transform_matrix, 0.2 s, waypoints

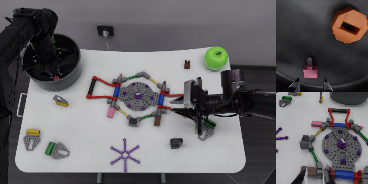R 316 -133 100, 10 90 -43, 99 -11 2, 19. L 460 255 36, -13 -2 -99, 41 -91 -4, 25. Camera 19 -13 841, 42 -2 -91, 0 -100 2
right matrix: 0.029 0.994 0.105 0.316 0.425 -0.107 0.899 -0.133 0.905 0.018 -0.426 0.100; gripper: 0.019
left matrix: 0.902 0.412 -0.130 0.460 0.413 -0.911 -0.017 0.255 -0.126 -0.039 -0.991 0.036; gripper: 0.025

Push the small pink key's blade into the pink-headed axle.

right matrix: 0.031 0.996 0.086 0.313 0.402 -0.091 0.911 -0.131 0.915 0.006 -0.403 0.103; gripper: 0.020
left matrix: 0.900 0.412 -0.141 0.458 0.417 -0.909 0.007 0.260 -0.125 -0.065 -0.990 0.035; gripper: 0.027
